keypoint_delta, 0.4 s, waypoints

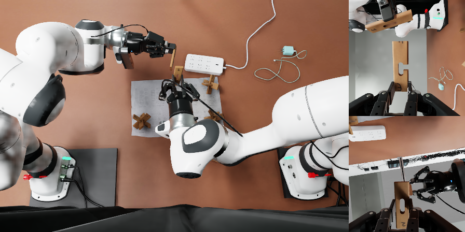R 19 769 405, -7 24 97, -99 -14 -4, 27. L 0 792 541, 99 0 -17, 0 100 1, 27. Camera 1102, 1 94 33, 100 -1 0

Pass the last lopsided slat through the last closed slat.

R482510509475495500527506502 L499499499500472500500525500
